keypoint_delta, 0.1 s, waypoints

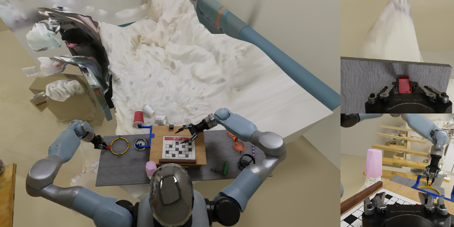R 31 1034 515, -90 25 -37, -41 -14 90, 69. L -461 1207 534, 25 97 4, -15 0 99, 22. Camera 1296, -1 83 56, 100 2 0

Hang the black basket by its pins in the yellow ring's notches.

R500501500502499496499498504 L499499502505499478499499521
